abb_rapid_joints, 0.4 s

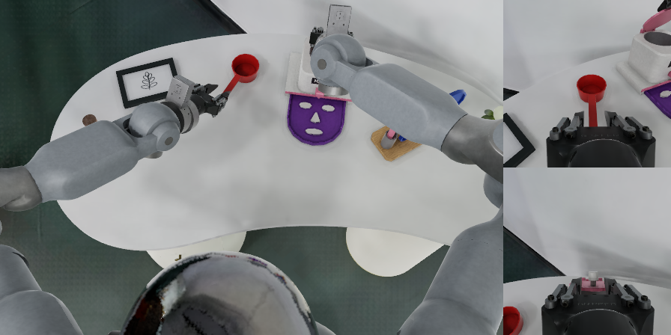R joints 14 61 -69 75 117 -14 50, 759 -172 175, 74 -8 -67, -10 -100 0, 36. L joints 10 -46 55 -87 -80 19 -20, 653 78 74, 69 -38 -62, -48 -88 0, 34. Camera 2 -20 1143, 39 2 -92, 4 -100 0
T_ROB_R: MoveAbsJ [14.4,60.5,-68.5,74.9,116.8,-13.8,50.0], vmax, fine, tool0;
T_ROB_R: g_MoveTo 35.6;
T_ROB_L: MoveAbsJ [10.4,-46.0,54.7,-86.7,-79.8,18.6,-19.7], vmax, fine, tool0;
T_ROB_L: g_MoveTo 34.1;

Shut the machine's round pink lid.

T_ROB_R: MoveAbsJ [10.5,58.7,-69.7,79.4,114.5,-9.1,51.3], vmax, fine, tool0;
T_ROB_R: g_MoveTo 36.4;
T_ROB_L: g_MoveTo 34.6;
